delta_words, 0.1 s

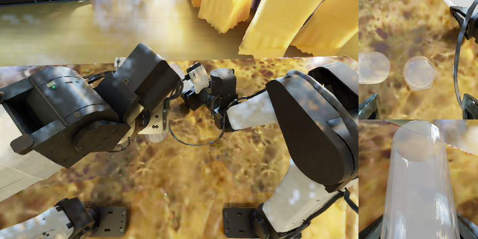R 31 513 350, -56 48 67, 77 0 64, 59. L -78 363 174, 2 88 48, 100 -2 -1, 75. Camera 544, 1 92 40, 100 -1 0

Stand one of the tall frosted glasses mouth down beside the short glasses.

R up 19 away 2 tipaway 0 close 6 L left 19 up 2 away 5 tipnear 1 cw 2 open 1
